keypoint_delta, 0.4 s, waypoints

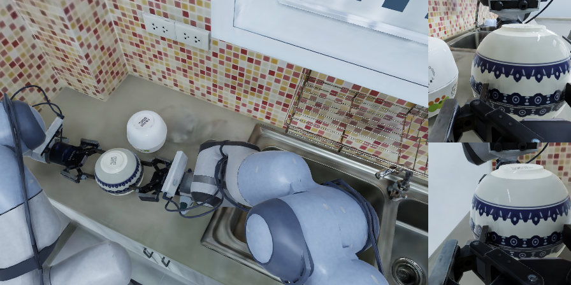R -256 876 423, -96 12 26, 26 2 97, 88. L -368 872 454, 96 9 -26, -26 -2 -96, 88. Camera 962, 0 85 53, 100 0 0

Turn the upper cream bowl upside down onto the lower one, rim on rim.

R487518500501493489491495491 L509513499504493506500495498
